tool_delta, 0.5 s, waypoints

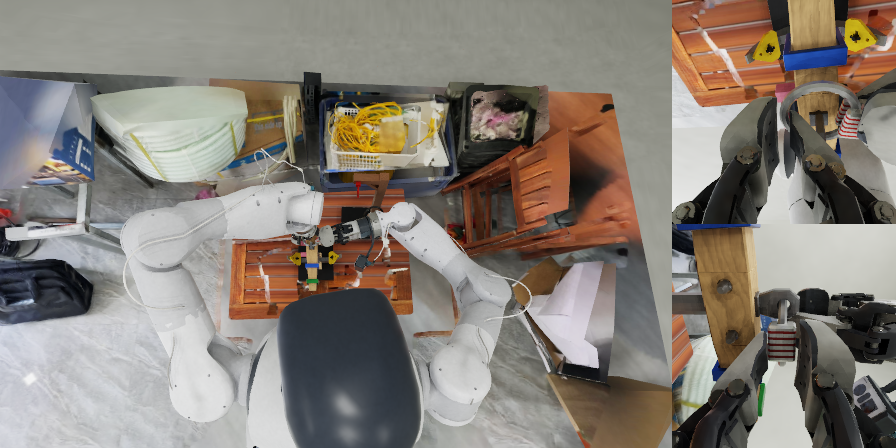R -38 1060 289, -96 1 -28, -1 -100 -1, 18. L -92 1052 296, -5 100 -1, 99 5 -11, 6. Camera 1325, 0 95 30, 100 0 0

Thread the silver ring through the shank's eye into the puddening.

R499500501500500500483 L500503499500500500515
